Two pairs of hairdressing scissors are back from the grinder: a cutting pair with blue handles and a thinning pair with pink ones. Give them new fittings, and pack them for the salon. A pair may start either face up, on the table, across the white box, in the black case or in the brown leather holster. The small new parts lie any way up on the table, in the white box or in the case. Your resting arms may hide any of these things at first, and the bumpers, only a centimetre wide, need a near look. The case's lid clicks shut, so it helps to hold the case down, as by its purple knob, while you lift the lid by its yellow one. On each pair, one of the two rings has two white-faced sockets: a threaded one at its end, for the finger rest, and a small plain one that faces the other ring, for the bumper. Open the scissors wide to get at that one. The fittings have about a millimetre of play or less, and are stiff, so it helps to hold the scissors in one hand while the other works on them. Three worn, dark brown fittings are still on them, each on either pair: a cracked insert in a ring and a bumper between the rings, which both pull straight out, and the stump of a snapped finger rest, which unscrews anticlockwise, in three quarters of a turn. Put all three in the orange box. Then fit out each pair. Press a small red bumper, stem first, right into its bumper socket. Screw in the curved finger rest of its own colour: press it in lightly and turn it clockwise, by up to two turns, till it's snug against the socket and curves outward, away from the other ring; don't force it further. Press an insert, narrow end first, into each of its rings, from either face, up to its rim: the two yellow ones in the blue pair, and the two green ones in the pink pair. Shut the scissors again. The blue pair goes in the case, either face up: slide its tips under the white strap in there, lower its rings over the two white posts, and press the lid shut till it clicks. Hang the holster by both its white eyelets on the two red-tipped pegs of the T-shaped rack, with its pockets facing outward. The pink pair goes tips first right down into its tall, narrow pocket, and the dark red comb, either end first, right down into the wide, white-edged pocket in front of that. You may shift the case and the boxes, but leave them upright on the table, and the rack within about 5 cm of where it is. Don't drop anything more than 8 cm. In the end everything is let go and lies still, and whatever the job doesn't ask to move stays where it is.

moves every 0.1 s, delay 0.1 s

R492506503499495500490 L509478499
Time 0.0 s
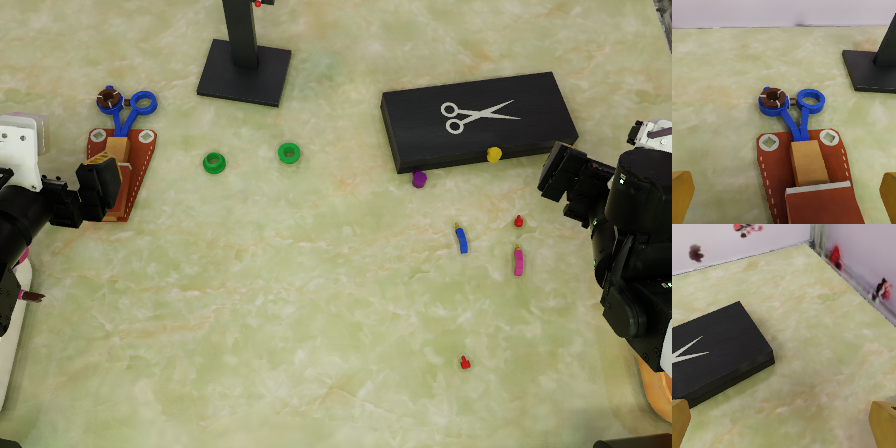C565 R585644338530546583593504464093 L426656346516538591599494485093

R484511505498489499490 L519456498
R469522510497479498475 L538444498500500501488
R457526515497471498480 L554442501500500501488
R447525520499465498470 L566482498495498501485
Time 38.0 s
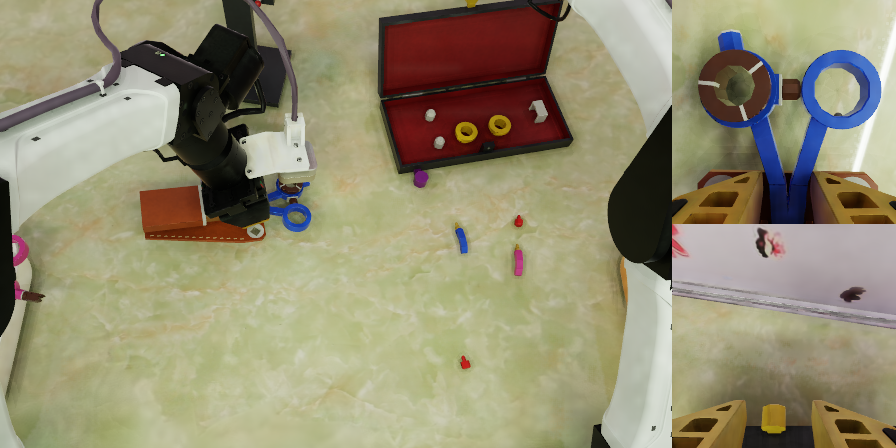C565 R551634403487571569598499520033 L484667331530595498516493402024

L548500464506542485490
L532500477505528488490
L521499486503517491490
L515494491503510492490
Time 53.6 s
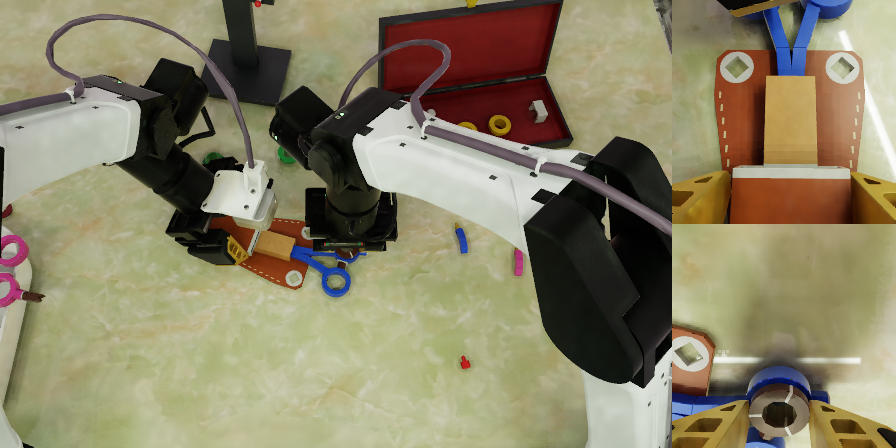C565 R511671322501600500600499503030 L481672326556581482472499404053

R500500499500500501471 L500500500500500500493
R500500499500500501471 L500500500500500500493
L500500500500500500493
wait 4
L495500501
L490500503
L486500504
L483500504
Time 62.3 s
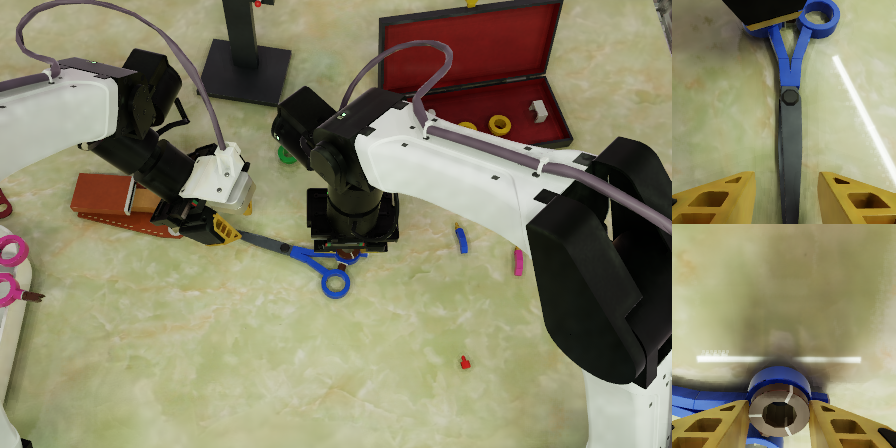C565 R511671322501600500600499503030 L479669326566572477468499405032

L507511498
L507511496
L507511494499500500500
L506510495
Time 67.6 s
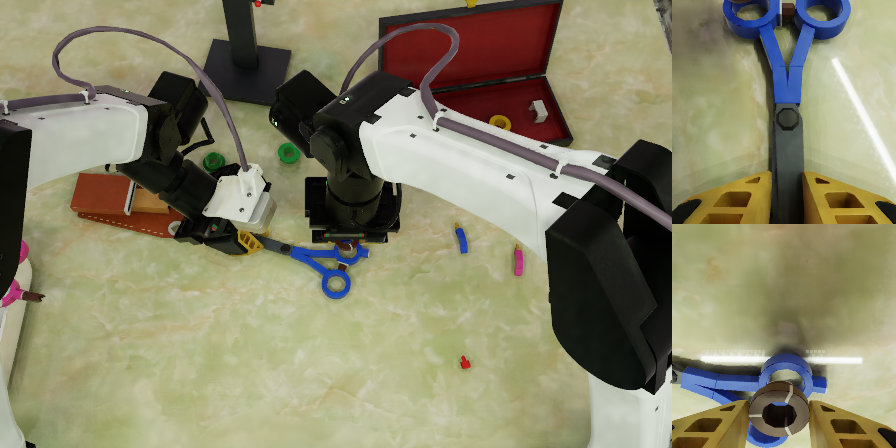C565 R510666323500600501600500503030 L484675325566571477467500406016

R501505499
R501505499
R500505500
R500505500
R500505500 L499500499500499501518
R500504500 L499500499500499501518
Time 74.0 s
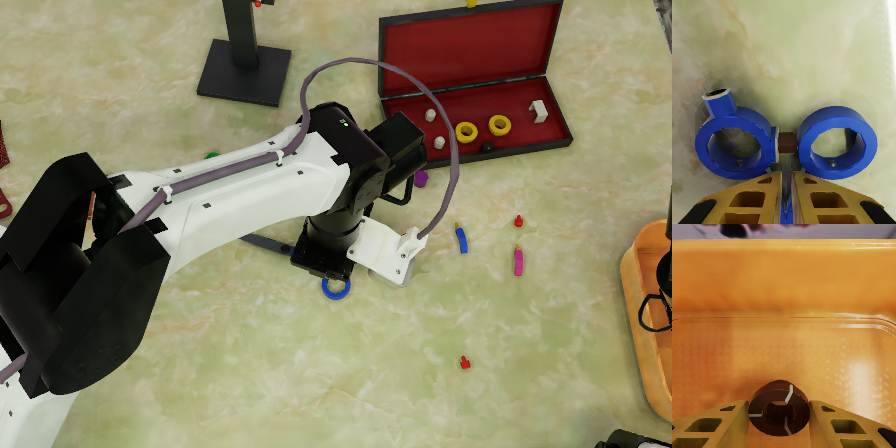C565 R617665297559581499500498400030 L505673318498600499467499405006

R498506501 L499508500
R498506501 L499506500
R498505501 L499505499
R498503501 L499504499
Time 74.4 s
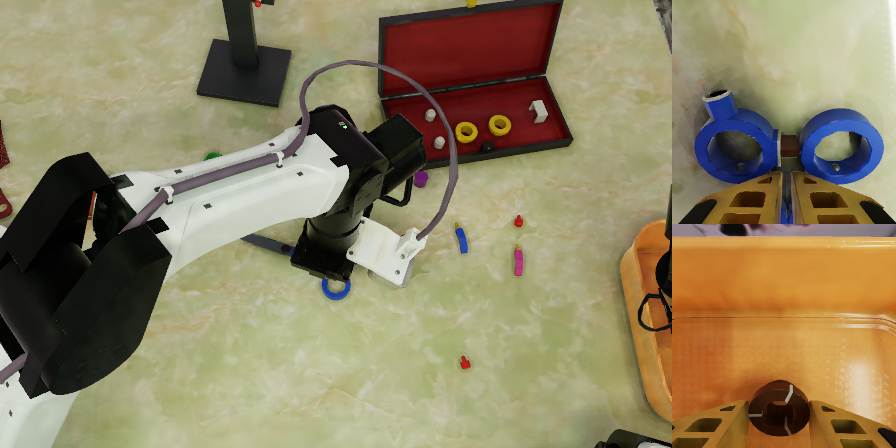C565 R617666298559581498500498400030 L505674318498600500467499405005

R498502501 L499504499
R498501501 L498504498
R498501501 L498504498
L498504498
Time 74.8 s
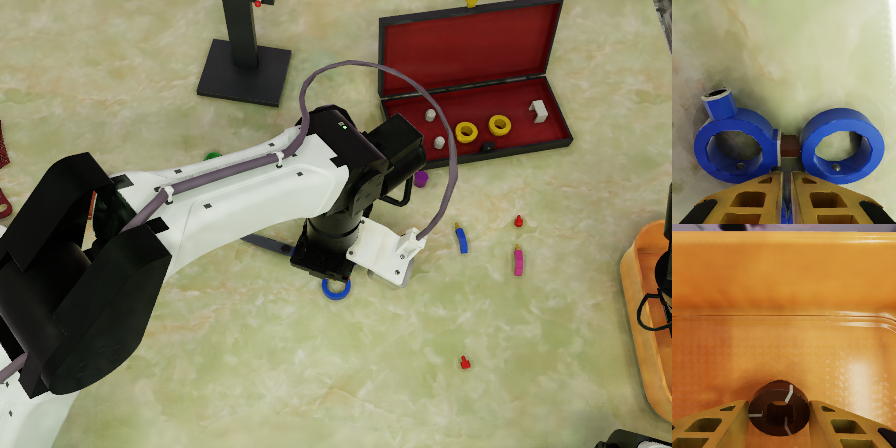C565 R617666298558581498500498400030 L505674318498600500467499405005

L498504498
L498504498
L498504498
L498504498
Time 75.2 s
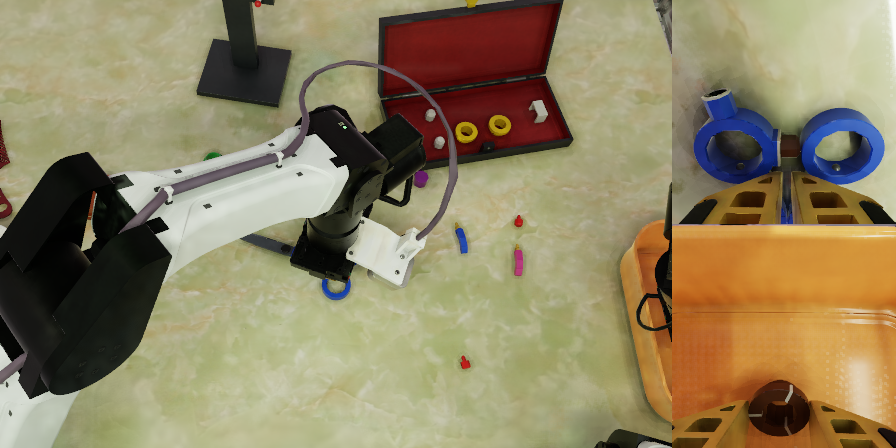C565 R616667298557582498500498400030 L505674318498600500467499405005

L498505498499500500506
L498506498499500500506
L498508498499500500516
L498509498499499500513
L498510498499499501521
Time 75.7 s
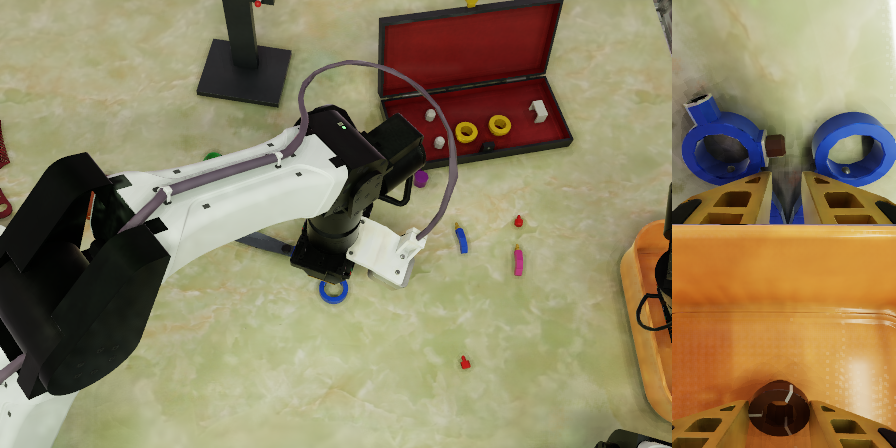C565 R616667298557582498500498400030 L505673318499600500467500406019

L497511498499499501515
L497511498499499501523
L496512497498499502516
L496513497498499502521
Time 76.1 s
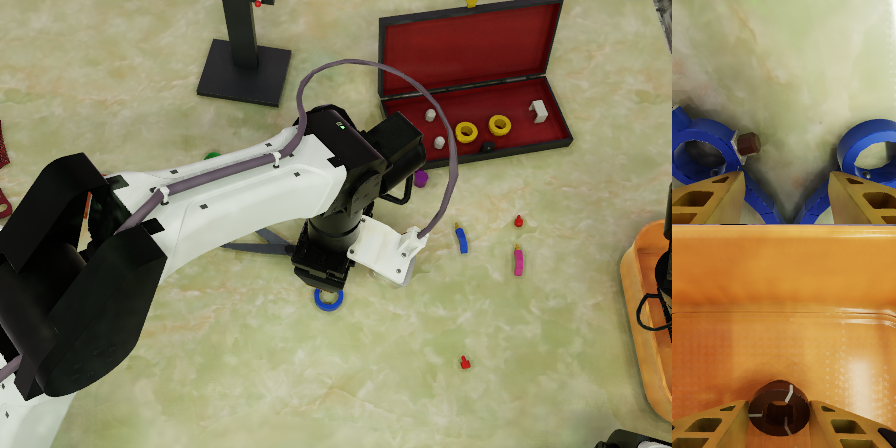C565 R616667298557582498500498400030 L506673318500600501467501406046

L495514496498499503513
L495514496498499503516
L493514493497500504510
L492514492496499504506
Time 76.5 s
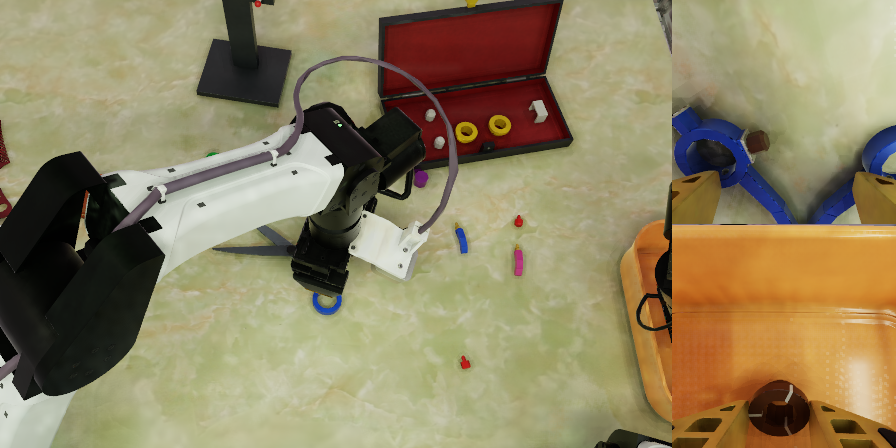C565 R616667298557582498500498400030 L507673320503600504468504405069

L490515490495500505500
L490515490495500505500
L490515490495500505500
L491515490495500505500
L491515490495500505500
L491515490495500505500
L491515490495500505500
L491515490495500505500
L491515490495500505500
L491515490495500505500
L490515490495500505500
L491515490495500505500
L491515490495500505500
L491515490495500505500
R501500500500500500520 L491515490495500505500
R501500500500500500520 L490515490495500505500
R500500501500500500518 L491515490495500505500
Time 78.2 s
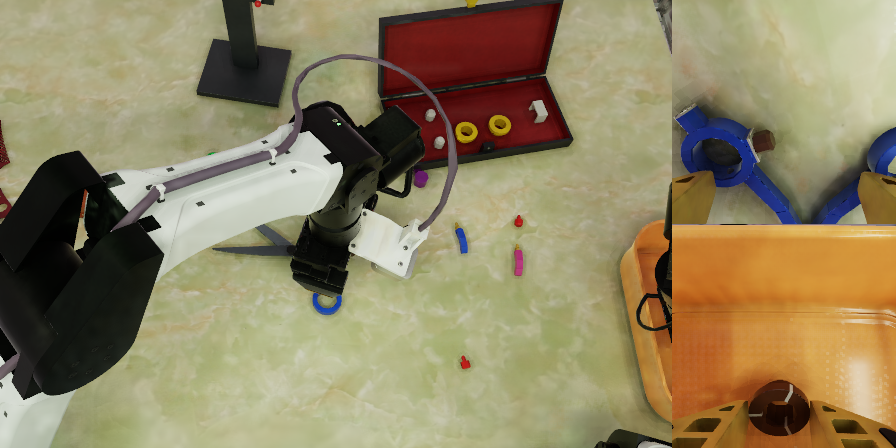C565 R616667298557582498500498400039 L507673321503600504468505405072

R500500500 L491515490495500505500
L491515490495500505500
L491515490495500505500
R492484501 L490487490495500505500
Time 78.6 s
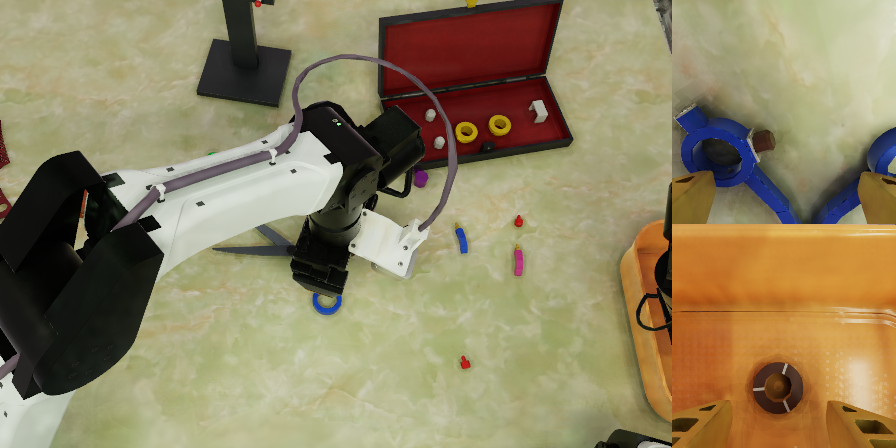C565 R616667298557582498500497400048 L507673321503600504468505405072

R483469501 L491460490495500505500
R485471499 L491471490495500505500
R489482492 L495484494497500503500
R496496484496503500500 L495493494498500502470
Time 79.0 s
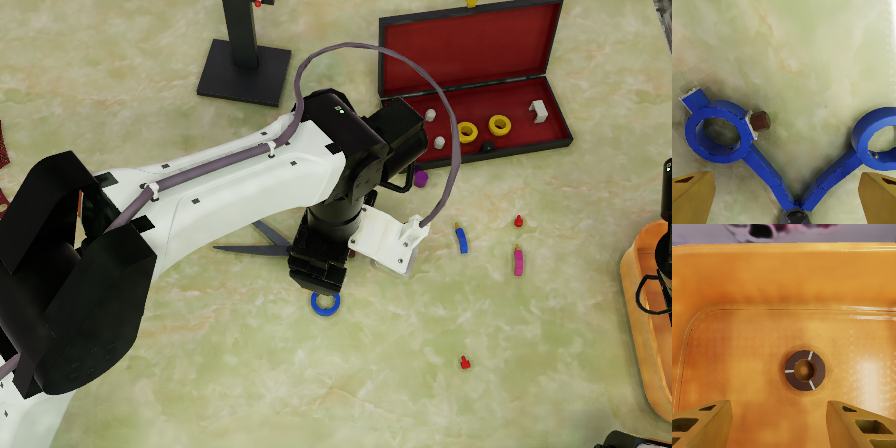C565 R613660302558582503502502400048 L505669319500600501468501405072

R497500485495502500500 L495491495499500502470
R497499489497501499500 L496488496499500501464
R498499490497501499500 L496486496499500501480
R499498492 L496485496499500501479
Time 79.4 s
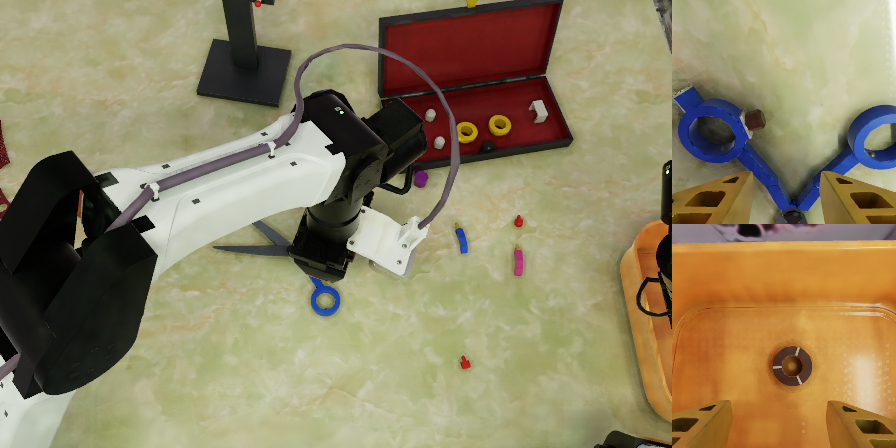C565 R612659300557582499500500400048 L505669319499600500468500405024

R500499494 L497484496499501501489
R501499496 L498484497500501501494
R501500497 L498484498
L499484499
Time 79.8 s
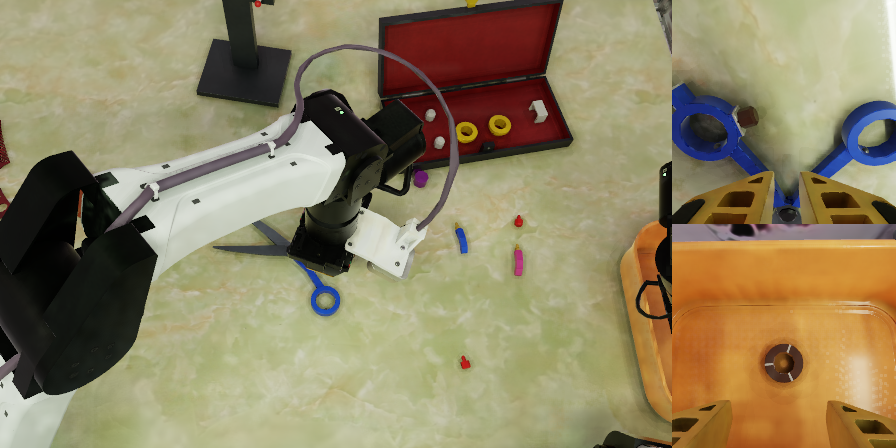C565 R612659298557582498499498400048 L504669318498600499468499405013

L499484499
L499484499
R500502499 L500484500
L502486502
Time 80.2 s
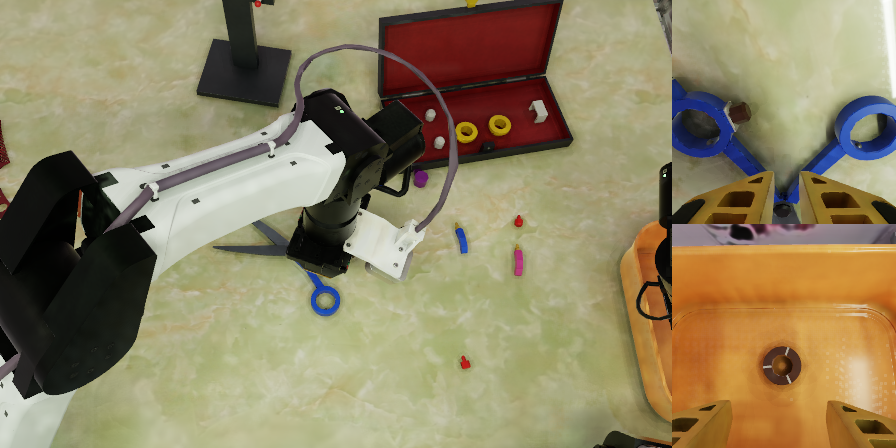C565 R613659298558582498499498400048 L503669318497600498468497405013

L502488502
L502491502
L501493501
L501493501
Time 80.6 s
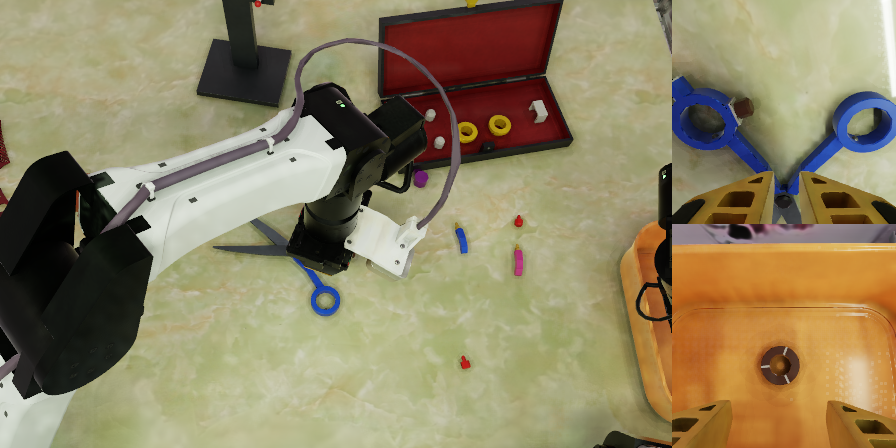C565 R613659298558582498499498400048 L504667318497600498467497405013

L501494501
L501497501
hold
L500502500
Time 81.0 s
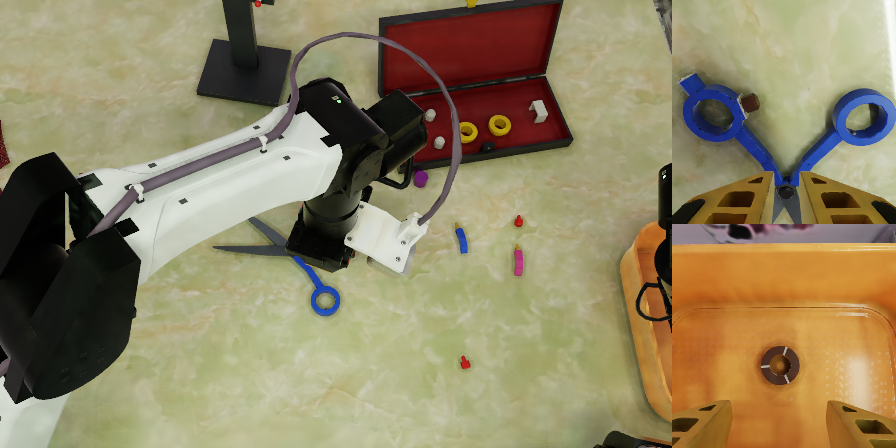C565 R613659298558582498499498400048 L504665318498600500467499405013

L500502500
L500502500
L500502500
L500502500
L500502500
L500502500
L500502500
L500510500
L500516500499501500500
L501521499
L501524499
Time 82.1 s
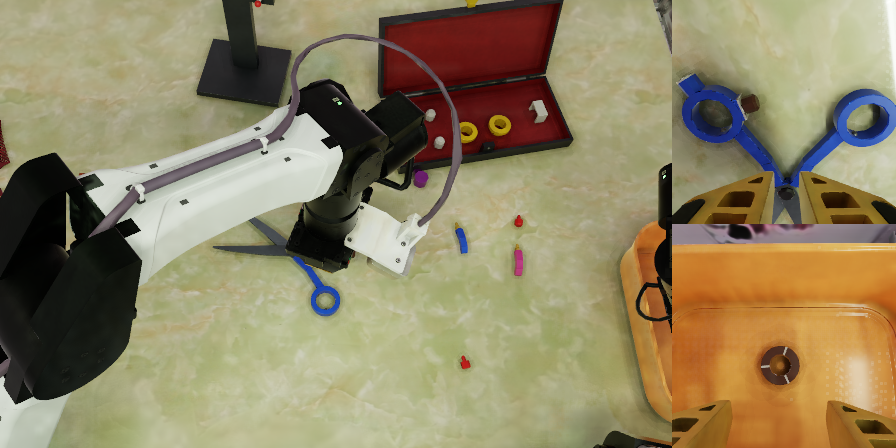C565 R613659298558582498499498400048 L504666318498600500467499406013

L501524499499502500500
L501523500
L501523500
L501524499
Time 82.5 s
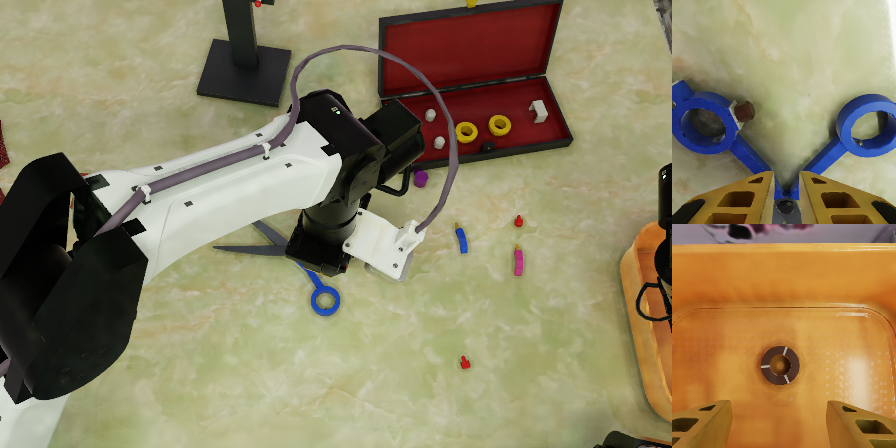C565 R613659298558582498499498400048 L504668318499600500466500406013

L501525499
L500525498
L500523498
L499522498
